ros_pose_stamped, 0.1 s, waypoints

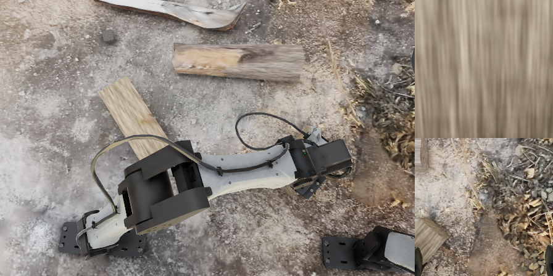R 276 -351 311, 47 2 -88, 2 -100 -1, 98. L 192 -141 32, 26 -22 -94, -64 -77 0, 90. Camera -2 61 768, 34 2 -94, 5 -100 0
right_pose: {position: {x: 0.2764, y: -0.3514, z: 0.3106}, orientation: {x: -0.970, y: -0.009, z: -0.244, w: 0.007}}
right_gripper: {position: 0.0982}
left_pose: {position: {x: 0.1921, y: -0.1409, z: 0.0317}, orientation: {x: 0.926, y: -0.335, z: 0.161, w: 0.061}}
left_gripper: {position: 0.0899}

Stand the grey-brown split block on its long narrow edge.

right_pose: {position: {x: 0.2765, y: -0.3514, z: 0.3106}, orientation: {x: -0.970, y: -0.009, z: -0.244, w: 0.007}}
left_pose: {position: {x: 0.1944, y: -0.1383, z: 0.0521}, orientation: {x: 0.929, y: -0.328, z: 0.159, w: 0.057}}
left_gripper: {position: 0.0495}
